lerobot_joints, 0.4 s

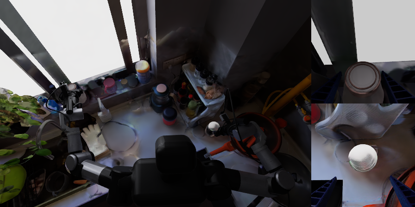R joints 26 -82 -33 -125 -85 65 -88, 325 -393 187, 44 16 -88, 35 -94 0, 103. L joints -36 65 3 -68 44 35 75, 622 599 347, 92 29 -26, 30 -95 0, 79. Camera -88 41 1352, 48 0 -88, -5 -100 -2
{"right_j1.pos": 26.3, "right_j2.pos": -82.1, "right_j3.pos": -32.8, "right_j4.pos": -125.2, "right_j5.pos": -85.4, "right_j6.pos": 65.0, "right_j7.pos": -88.1, "right_grip.pos": 100, "left_j1.pos": -35.6, "left_j2.pos": 65.3, "left_j3.pos": 3.1, "left_j4.pos": -68.0, "left_j5.pos": 43.8, "left_j6.pos": 34.5, "left_j7.pos": 75.1, "left_grip.pos": 76}

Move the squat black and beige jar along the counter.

{"right_j1.pos": 22.6, "right_j2.pos": -84.7, "right_j3.pos": -24.0, "right_j4.pos": -123.4, "right_j5.pos": -82.7, "right_j6.pos": 59.7, "right_j7.pos": -86.3, "right_grip.pos": 100, "left_j1.pos": -35.6, "left_j2.pos": 65.3, "left_j3.pos": 3.1, "left_j4.pos": -68.0, "left_j5.pos": 43.8, "left_j6.pos": 34.5, "left_j7.pos": 75.1, "left_grip.pos": 77}
